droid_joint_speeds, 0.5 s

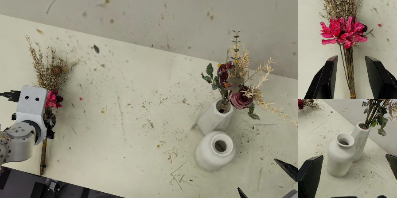R joints 4 -54 -39 -33 41 32 57, 249 -183 185, 65 68 -35, 76 -61 21, 82. L joints -21 71 5 -8 -106 69 50, 289 281 74, 55 13 -83, 9 -99 -9, 34. Camera 137 -1 844, 30 8 -95, 24 -97 0

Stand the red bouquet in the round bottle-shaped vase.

[0.00, 0.00, 0.00, 0.00, 0.00, 0.00, 0.00, 0.00, -0.29, -0.25, -0.17, 0.35, 0.08, 0.11, 0.21, 0.58]
